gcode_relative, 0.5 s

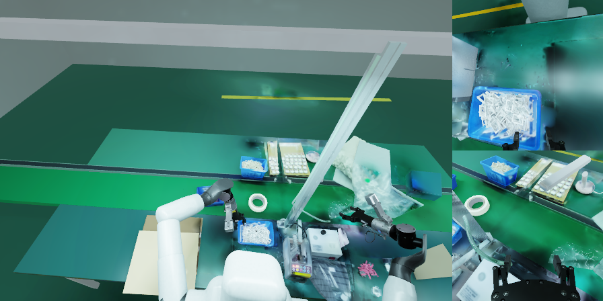R 459 -532 279, 68 40 -61, 50 -86 -1, 71. L 419 19 129, -26 -32 -91, -9 95 -31, 47. Camera -56 70 1248, 68 4 -73, 7 -100 1

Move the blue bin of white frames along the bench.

T2 G91 G1 X1.5 Y10.0 Z-2.7 A2.9 B-1.5 C-3.0 S46.1
